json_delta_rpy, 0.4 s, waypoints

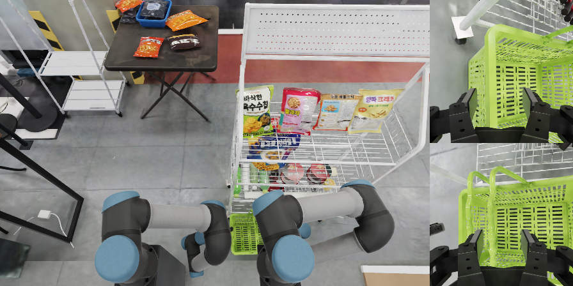R 254 -348 387, 29 35 -89, 0 -93 -37, 42. L 259 -101 248, 31 -52 -80, 0 -84 54, 49. Camera -81 -33 1853, 52 1 -85, 0 -100 -1

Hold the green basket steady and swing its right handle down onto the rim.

{"right": {"position": {"x": -0.4, "y": 4.1, "z": -6.4}, "rotation": {"roll": 0.4, "pitch": -0.7, "yaw": 0.6}}, "left": {"position": {"x": -4.1, "y": 0.1, "z": -7.3}, "rotation": {"roll": 1.0, "pitch": -0.7, "yaw": 0.5}, "grip": 0.59}}
